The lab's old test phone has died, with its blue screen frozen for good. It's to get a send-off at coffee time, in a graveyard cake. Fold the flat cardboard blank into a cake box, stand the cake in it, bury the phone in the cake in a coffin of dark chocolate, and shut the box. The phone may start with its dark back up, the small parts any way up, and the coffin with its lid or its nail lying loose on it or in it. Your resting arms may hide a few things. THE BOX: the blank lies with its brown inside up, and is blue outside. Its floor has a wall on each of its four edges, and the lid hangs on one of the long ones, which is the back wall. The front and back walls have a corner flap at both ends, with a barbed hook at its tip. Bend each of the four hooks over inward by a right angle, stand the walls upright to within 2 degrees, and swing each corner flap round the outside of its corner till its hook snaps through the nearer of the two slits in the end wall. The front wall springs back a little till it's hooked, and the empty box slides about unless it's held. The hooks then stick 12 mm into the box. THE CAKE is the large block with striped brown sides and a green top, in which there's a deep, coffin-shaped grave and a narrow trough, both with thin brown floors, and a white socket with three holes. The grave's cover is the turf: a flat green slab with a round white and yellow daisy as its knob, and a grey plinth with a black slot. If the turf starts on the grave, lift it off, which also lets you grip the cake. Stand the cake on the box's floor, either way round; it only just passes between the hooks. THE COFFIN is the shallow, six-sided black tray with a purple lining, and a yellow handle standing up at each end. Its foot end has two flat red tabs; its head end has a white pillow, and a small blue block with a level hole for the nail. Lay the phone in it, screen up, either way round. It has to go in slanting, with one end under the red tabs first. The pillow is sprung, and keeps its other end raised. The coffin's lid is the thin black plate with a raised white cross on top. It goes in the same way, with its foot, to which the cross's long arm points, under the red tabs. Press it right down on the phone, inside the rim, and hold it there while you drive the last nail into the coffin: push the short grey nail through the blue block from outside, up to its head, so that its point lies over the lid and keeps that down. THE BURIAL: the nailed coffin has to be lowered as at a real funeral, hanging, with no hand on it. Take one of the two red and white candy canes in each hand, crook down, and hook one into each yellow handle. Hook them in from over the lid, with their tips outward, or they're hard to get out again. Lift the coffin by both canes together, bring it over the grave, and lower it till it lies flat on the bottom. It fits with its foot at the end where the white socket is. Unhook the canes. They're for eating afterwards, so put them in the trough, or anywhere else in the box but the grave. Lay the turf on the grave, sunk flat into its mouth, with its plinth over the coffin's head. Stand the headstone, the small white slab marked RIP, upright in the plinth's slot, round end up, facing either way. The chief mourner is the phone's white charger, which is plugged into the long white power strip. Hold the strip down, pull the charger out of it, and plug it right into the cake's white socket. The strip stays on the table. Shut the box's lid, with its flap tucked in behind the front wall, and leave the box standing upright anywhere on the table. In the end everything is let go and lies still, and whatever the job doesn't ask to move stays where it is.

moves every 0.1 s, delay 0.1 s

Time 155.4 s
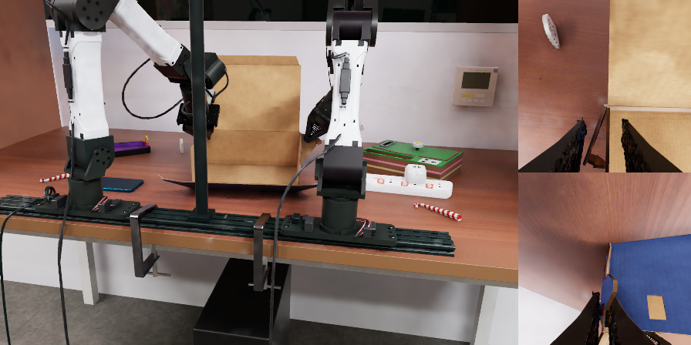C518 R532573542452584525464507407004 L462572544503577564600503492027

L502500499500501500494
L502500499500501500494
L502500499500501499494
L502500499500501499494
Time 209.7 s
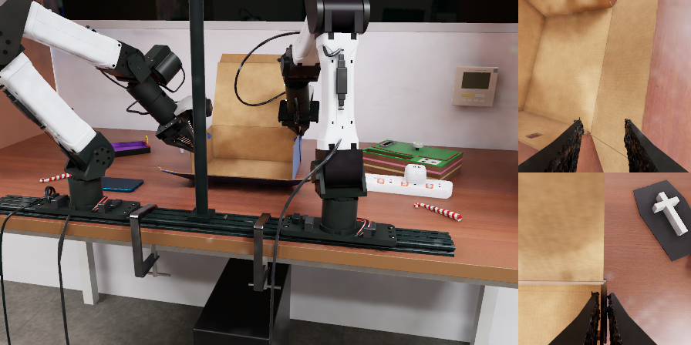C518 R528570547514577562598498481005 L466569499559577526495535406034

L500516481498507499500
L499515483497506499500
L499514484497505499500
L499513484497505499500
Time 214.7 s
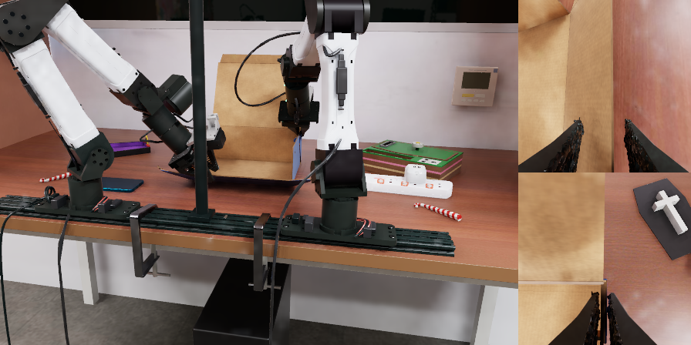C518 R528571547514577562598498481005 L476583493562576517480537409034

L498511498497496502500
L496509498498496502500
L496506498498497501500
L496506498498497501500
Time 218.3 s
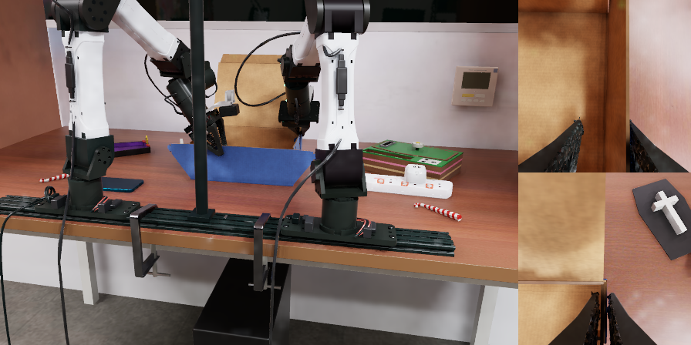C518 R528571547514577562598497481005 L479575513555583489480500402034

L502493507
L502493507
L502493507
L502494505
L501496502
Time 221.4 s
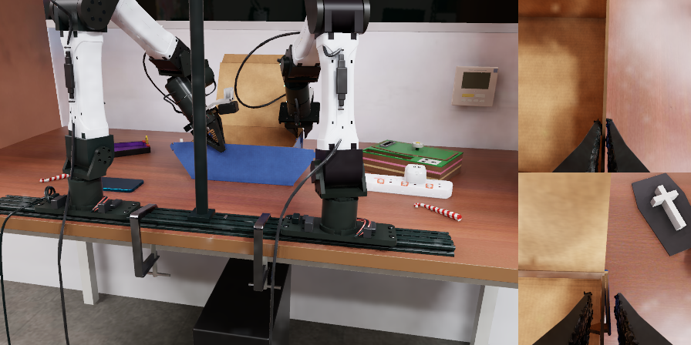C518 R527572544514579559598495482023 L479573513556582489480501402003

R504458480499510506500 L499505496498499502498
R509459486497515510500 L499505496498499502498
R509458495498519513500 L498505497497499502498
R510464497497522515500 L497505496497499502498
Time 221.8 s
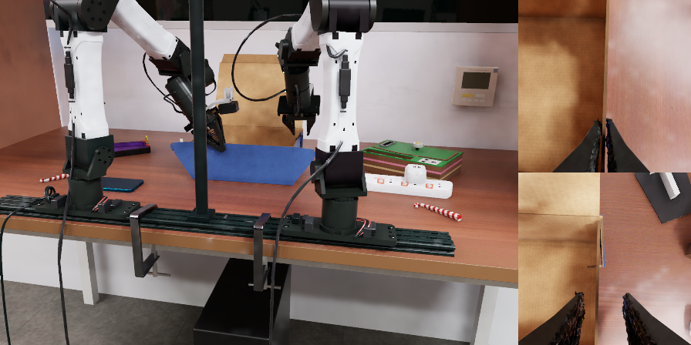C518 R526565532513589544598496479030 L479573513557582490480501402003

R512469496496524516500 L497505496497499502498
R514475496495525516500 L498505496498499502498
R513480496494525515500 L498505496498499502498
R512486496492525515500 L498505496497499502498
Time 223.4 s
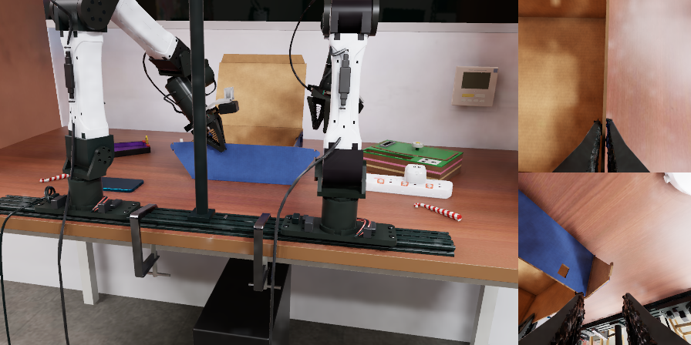C518 R536559509476596488559505419030 L479573513557582490481501402003

R509510499494513504500 L498505495498500502498
R509511498493512503500 L498505495497500502498
R508512496492511503500 L497505496497499502498
R508513495492511503500 L497505496497499502498
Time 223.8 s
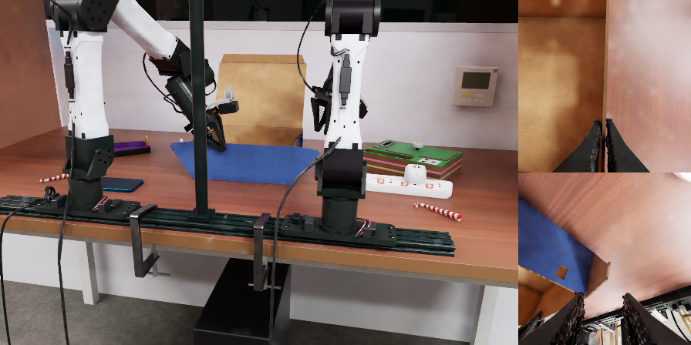C518 R537560508470594486554504416030 L479573513557582490481501402003

R508512496493510502500 L497505495497500502498
R507509499495509501500 L498505495497500502498
R507507500496508500500 L498505495498500502498
R507507501496507499500 L498505495498500502498
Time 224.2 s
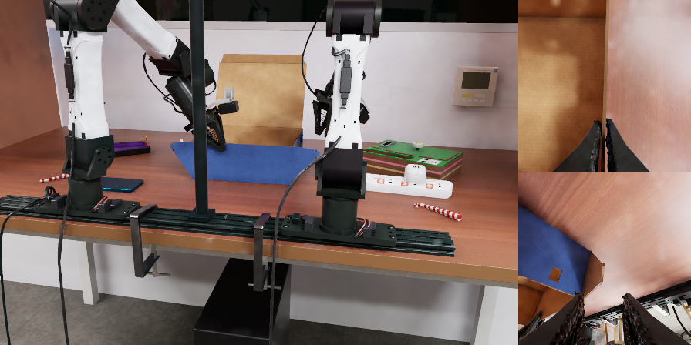C518 R537562507468593484552503414030 L479573513557582490481501402003

R507507500496507499500 L497505496497499502498
R507507501496507499500 L497505496497499502498
R507507501496507499500 L497505496497500502498
R507507501496507498500 L498505495497500502498
R508507501497507498500 L498505495
R508507501497506498500 L498505495498500502498
R508507501497506498500 L498505496498500502498
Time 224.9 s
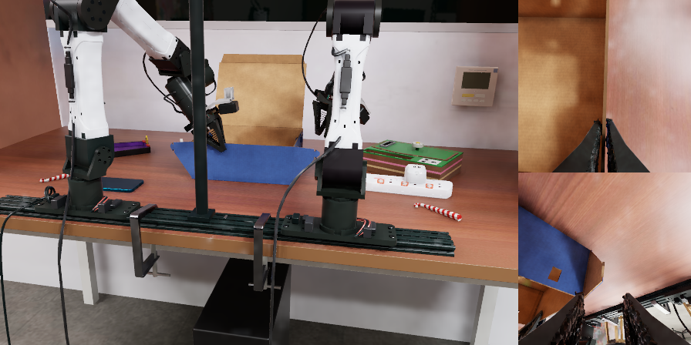C518 R537562507467593483551503414030 L479573513557582490481501402003

R508506501497506498500 L497505496497500502498
R508506501497506498500 L497505496497499502498
R508506502497506498500 L498505496498500502498
R508506502497506498500 L498505495497500502498
R508506502497506498500 L497505495497500502498
R508506502497506498500 L497505496498500502498
R508506502497506498500 L498505495498500502498
R507505502498505498500 L498505495497500502498
R505503502499504498500 L497505496497499502498
R504502501 L497505496498499502498
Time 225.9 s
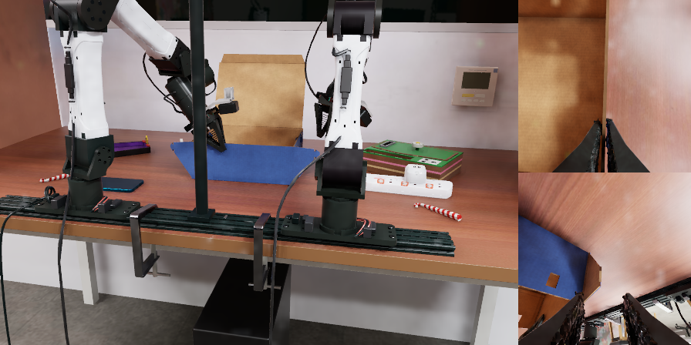C518 R538563507466592482547500412030 L479573513557582490481501402003

R504501501 L498505495497500502498
R504501501 L497505495497500502498
R503501501 L497505496498500502498
R503501502 L498505496498500502498
R503501501 L498505495497500502498
R501506501 L497505495497500502498
R499511501 L497505496497499502498
R497516499500501499500 L498505496498500502498
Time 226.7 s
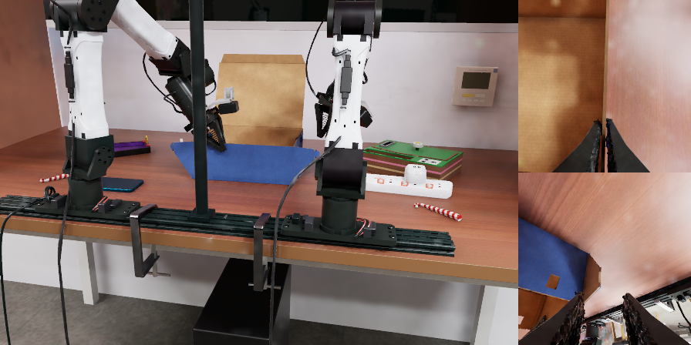C518 R538564507466592482546500411030 L479573513557582490481501402003

R495516498 L498505495498500502498
R494515498499502499500 L497505495497500502498
R494512499 L497505496497499502498
R494511499 L497505496498500502498
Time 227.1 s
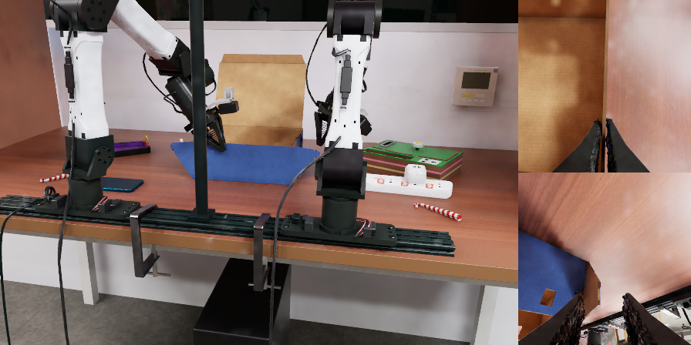C518 R537569506467593483543499410030 L479573513557582490481501402003

R495507499 L498505495498500502498
R495507499 L498505495497500502498
R494508500 L497505496497499502498
R493509499500500500500 L497505496498499502498
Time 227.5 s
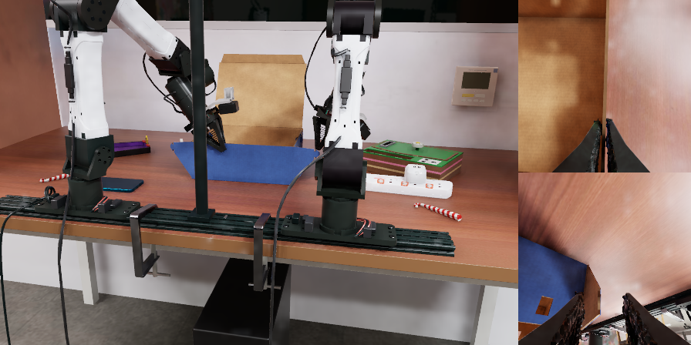C518 R537571506467593483543499410030 L479573513557582490481501402003

R494508499 L497505495497500502498
R495505499 L497505495497500502498
R496503500 L498505495498500502498
R496503501 L498505495498500502498
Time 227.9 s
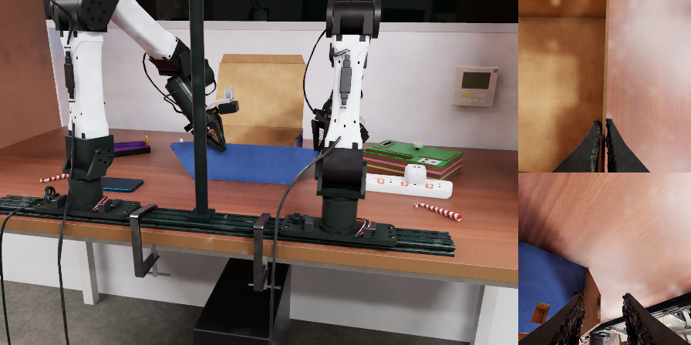C518 R536573506467593482542498409030 L479573513557582490481501402003

R496502501 L497505496497500502498
R496502500 L497505496497499502498
R496502500 L498505496498500502498
R496502501 L498505495497500502498
R496502501 L497505495497500502498
R496502501 L497505496497500502498
R496502501 L498505495498500502498
R496502501 L498505495498500502498
R497502500 L498505495497500502498
R498502499 L497505496497499502498
L497505496498499502498
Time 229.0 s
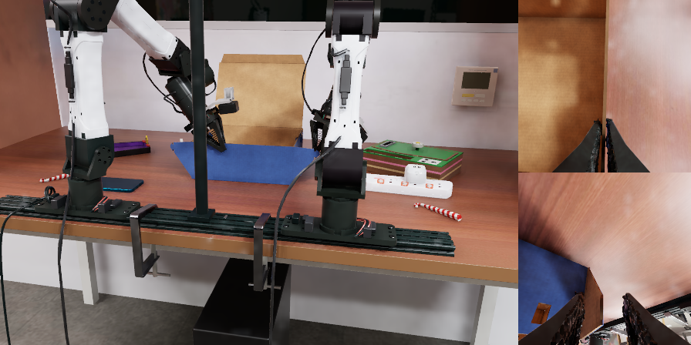C518 R535573506467593483543498410030 L479573513557582490481501402003

L497505496497500502498
L497505495497500502498
R499500500501501500470 L498505495
R499500500501501500470 L498505495497500502498
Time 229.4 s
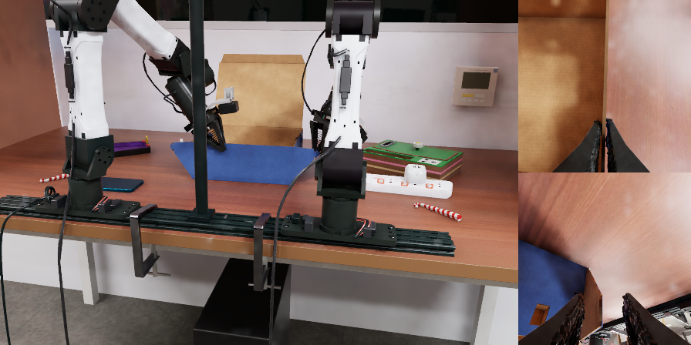C518 R535574506467593483543498410010 L479573513557582490481501402003

R499499500500500500491 L498505495497500502498
R500498499 L498505495
R500498501 L498505495
R500498501 L498505496
R500498500 L498504496
R500498500 L498504496
R500498501501492500499 L498504496
R499498502501484500499 L498504496
R499498503501477500499 L498504496
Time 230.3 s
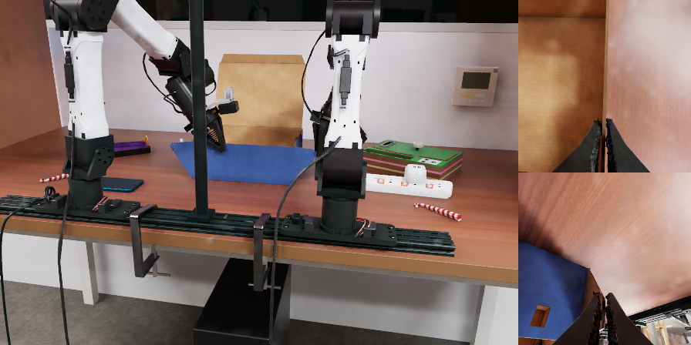C518 R535574506467593482546499411002 L479573513557582490481501402003

R498498504501473499499 L498504496
R498498504501472500499 L499504496
R498498504501471500499 L499504497
R498497504501471500499 L499504498
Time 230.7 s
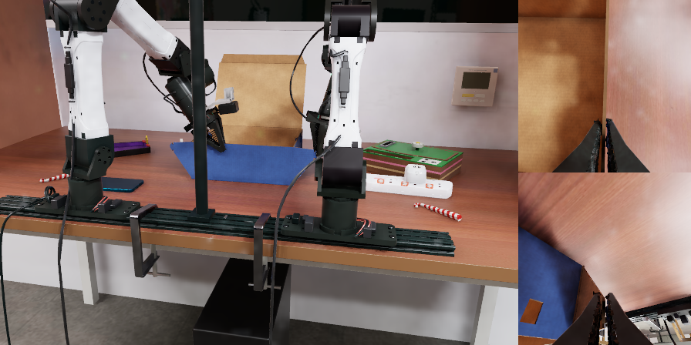C518 R534574507472593475565499424002 L479573513556582490481501402003

R498497504501471500499 L499504498
R498497504501471500499 L499504498
R498497503501471500499 L499503498
R497497503501471500499 L499503498
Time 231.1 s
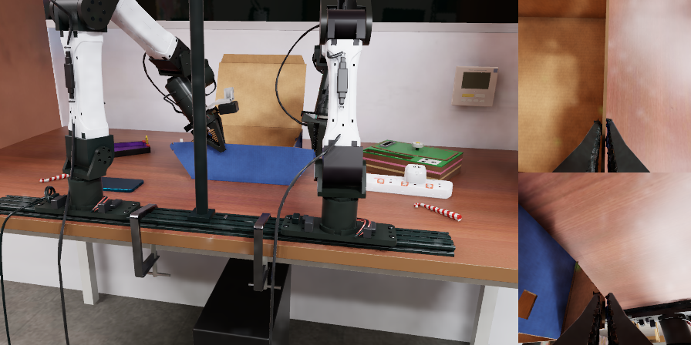C518 R533574507481593467585498447002 L479573513556582490481501402003

R497497503501470500499 L499503498
R498497504501470500499 L499503498
R498497504501470501499 L499503498
R498497504501471501499 L499503498
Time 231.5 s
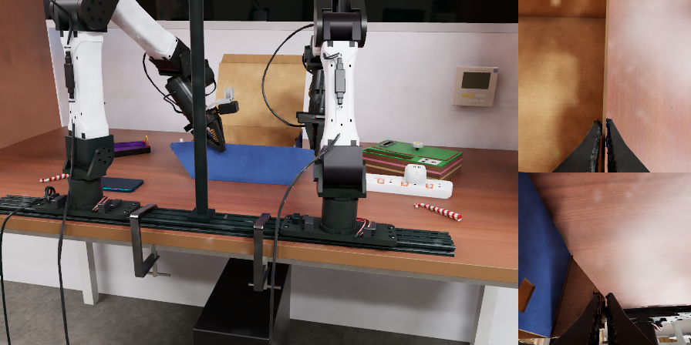C518 R532574507491592463596498473002 L479573513556582489481501402003

R498497503501471501499 L499503498
R498497504501470500499 L499503498
R498497504501470500499 L499503498
R498496504501470500499 L499503498
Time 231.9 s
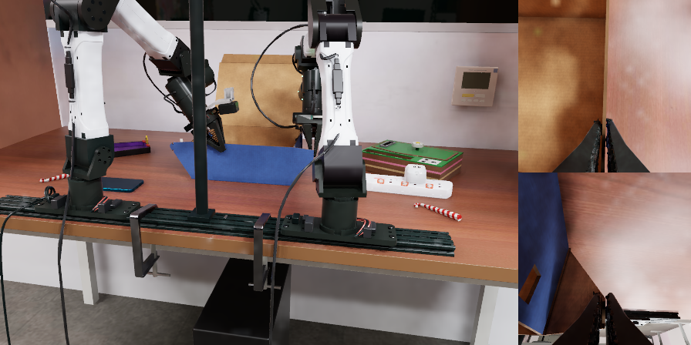C518 R531574507501592462600499500002 L479573513556582489481501402003

R498496504501470500499 L499503498
R499496505501478501499 L499503498
R500496504501486501499 L499503498
R499496504501489501499 L499503498
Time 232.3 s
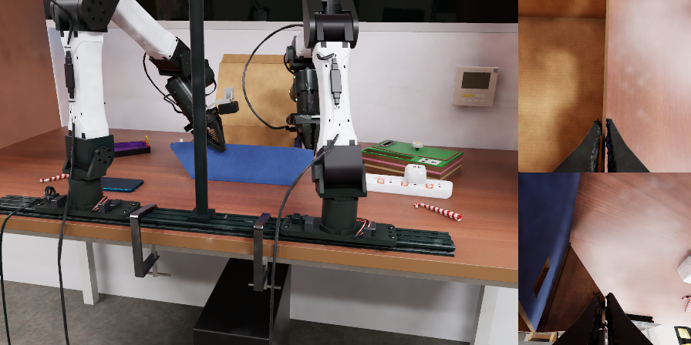C518 R531574507507592462599499516002 L479573513556582489481501402003

R499496504501489501499 L499503498
R499496504501489501499 L499503498
R499496504501490501499 L499503498
R499496504501490501499 L499503498
R499496504501490501499 L499503498
R499496504501490501499 L499503498
R499496504501490501499 L499503498
R499496504501490501499 L499503498
R499496503501491501499 L499503498
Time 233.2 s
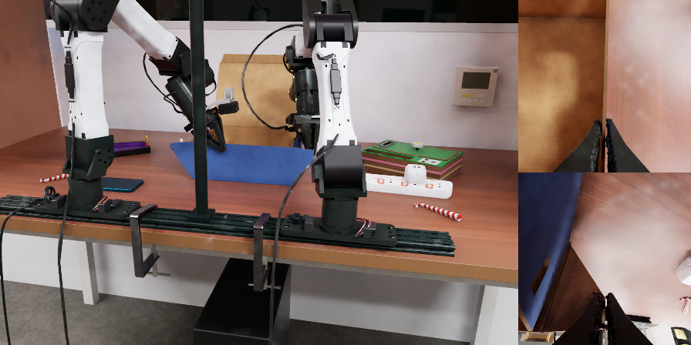C518 R531574507508593463598499520002 L479573513556582489481501402003

R499497503501493501499 L499503498
R500497502500496501499 L499503498
R500497502 L499503498
R500497502 L499503498
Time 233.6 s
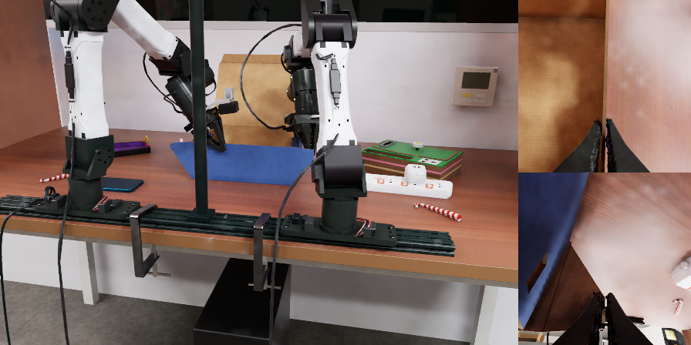C518 R531574507510593463597499524002 L479573513556582489481500402003

R500497502 L499503498
R499497501 L499503498
R500497501 L499503498
R499497501 L499503498
R499497501 L499503498
R500498501 L499503498
R499497501 L499503498
R499498501 L499503498
R499498501501499501519 L499503498
R499497501501499501519 L499503498
R499498501500500501513 L499503498
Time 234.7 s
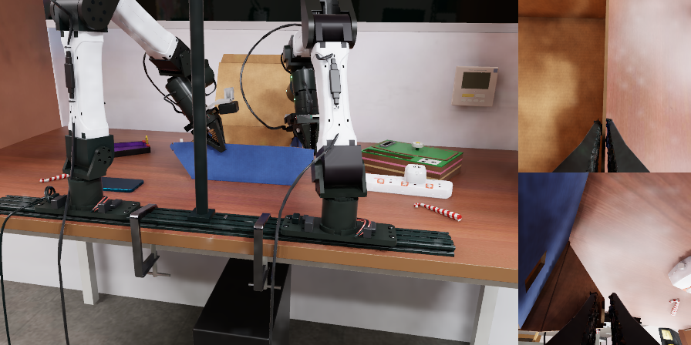C518 R531574507511592464596498526014 L479573513557582489481500402003

R498498501 L499503498
R498498501 L499503498
R500499500501504501500 L499503498
R501499501501505500500 L499503498
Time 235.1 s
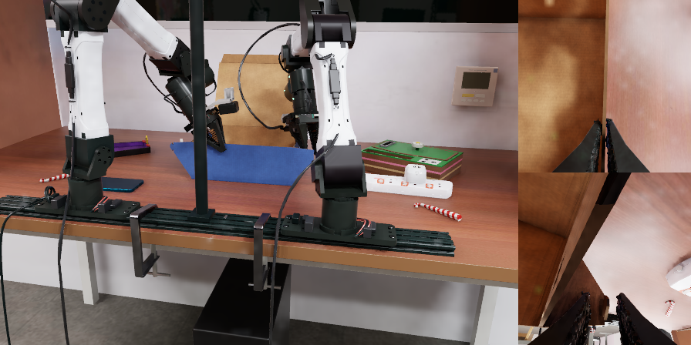C518 R530574507512592464595499531020 L479573513556582489481500402003

R501499501501506500500 L499503498
R501499501501506500500 L499503498
R501499501501506500500 L499503498
R501499501501506500500 L499503498
R501499501501506500500 L499503498
R501499501501506500500 L499503498
R501499501501506500500 L499503498
R501499501501505500500 L499503498
R500499500501504500500 L499503498
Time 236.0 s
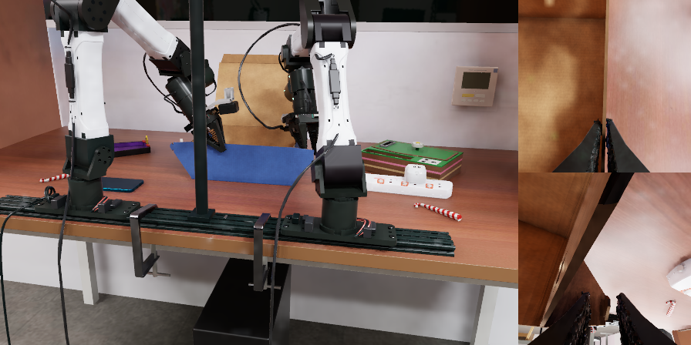C518 R530574507512592464596499529020 L479573513556582489481500402003

R500499501501503500500 L499503498
R501499501501503500500 L499503498
L499503498
R500489502504503501500 L499503498
R500479503508503501500 L499503498
R500470504513503502500 L499503498
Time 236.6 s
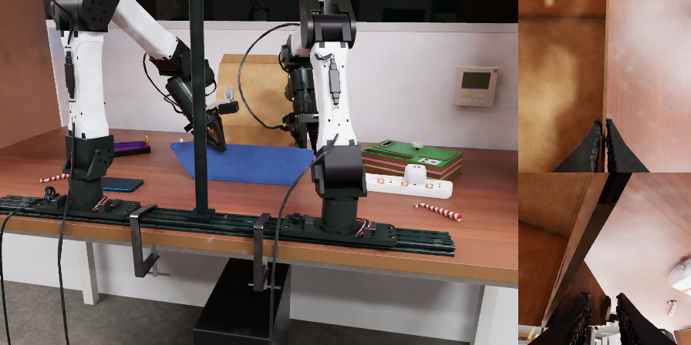C518 R530573507511593464596499529020 L479573513556582489481500402003

R500461504517503502500 L499503498
R501468503514503501500 L499503498
R501482501508503501500 L499503499
R501494500503502500500 L499503498
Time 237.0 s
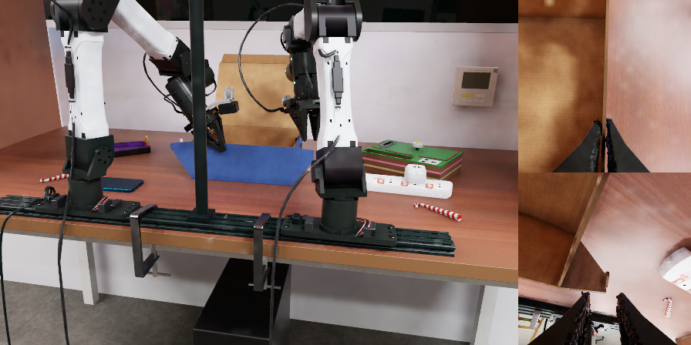C518 R530564508510597476596497528020 L479573513556582489481500402003

R501496499 L499503498
R501496500502502500500 L499503498
R502497500502502500500 L499503498
R502497500502502500500 L499503498
R501497500502502500500 L499503498
R501496500502502500500 L499503498
R501496500502502500500 L499503498
R502497500502502500500 L499503498
R502497500502502500500 L499503498
R501497500502502500500 L499503498
R501496500502502500500 L499503498
R501496500502502500500 L499503498
R502497500502502500500 L499503498
R502497500502502500500 L499503498
R500489502505509500540 L499503498
R498481504508516500540 L499503498
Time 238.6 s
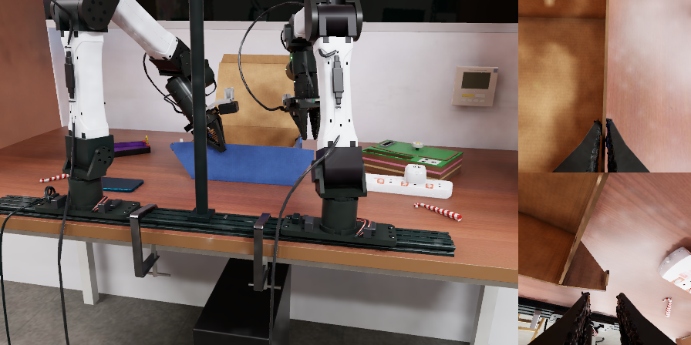C518 R530564508510597476596497528030 L479573513556582489481500402003

R497477505510522500540 L499503498
R496473504511526500528 L499503498
R497474501510527500516 L499503498
R497477498509528500500 L499503498
